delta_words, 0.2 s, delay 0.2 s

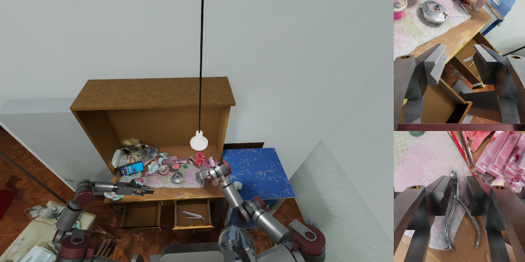R 36 1156 670, -15 84 52, 91 -8 41, 20. L -276 1040 484, 75 62 23, 58 -46 -67, 35. Camera 1200, 0 73 68, 100 -1 0

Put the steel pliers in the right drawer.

R left 4 down 15 near 3 ccw 3 open 1 L right 0 open 1
